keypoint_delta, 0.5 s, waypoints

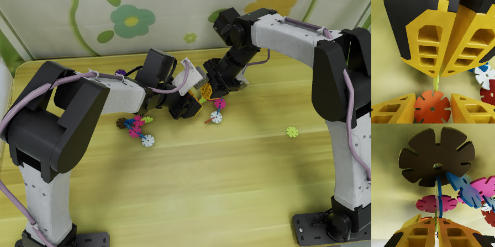R 88 694 430, -46 85 -26, 48 -1 -88, 1. L 53 705 416, 69 67 28, 49 -15 -86, 31. Camera 736, 4 90 44, 100 -4 0

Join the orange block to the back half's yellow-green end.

R500500500501499496497500504 L504500498495501508507498490
